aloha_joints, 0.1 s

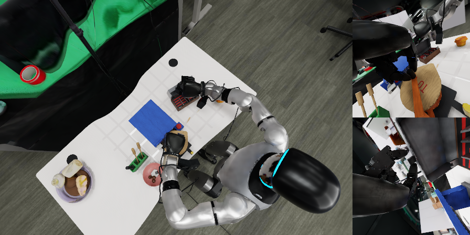R joints -58 -39 87 54 -55 14 -45, 458 -193 146, 77 -37 -51, 45 89 3, 27, tips -8 69 128, 0 105 125, -44 51 62. L joints -66 58 -93 2 29 -10 22, 298 74 135, 17 0 -99, -10 100 -2, 14, tips -14 -76 124, -12 -100 123, -52 -48 59. Camera 248 129 950, 15 -19 -97, -80 -61 0
[-1.159, 1.014, -1.626, 0.031, 0.506, -0.179, 0.384, 0.14, -0.014, -0.076, 0.124, -0.012, -0.100, 0.123, -0.052, -0.048, 0.059, -1.005, -0.685, 1.522, 0.943, -0.962, 0.251, -0.790, 0.26, -0.008, 0.069, 0.128, 0.000, 0.105, 0.125, -0.044, 0.051, 0.062]

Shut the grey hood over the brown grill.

[-1.159, 1.014, -1.626, 0.031, 0.506, -0.179, 0.384, 0.00, -0.014, -0.076, 0.124, -0.012, -0.100, 0.123, -0.052, -0.048, 0.059, -0.991, -0.668, 1.503, 0.960, -0.939, 0.246, -0.814, 0.28, -0.008, 0.069, 0.128, 0.001, 0.105, 0.125, -0.044, 0.051, 0.062]
